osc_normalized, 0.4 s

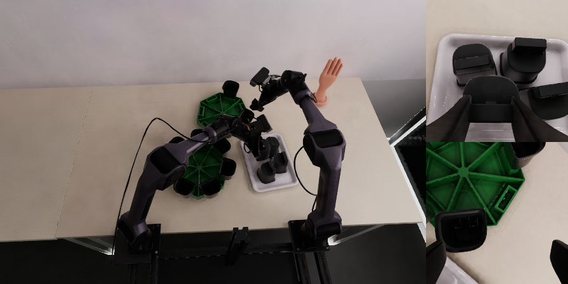R 512 -154 177, 34 34 -88, 77 -64 5, 98. L 326 -145 136, 12 -60 -79, -98 -19 0, 39. Camera -178 41 1010, 50 0 -86, -1 -100 -1

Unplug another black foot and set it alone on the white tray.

[0.000, 0.000, 0.000, 0.000, 0.000, 0.000, -0.97, -0.009, 0.003, -0.079, 0.028, 0.011, -0.009, 0.45]
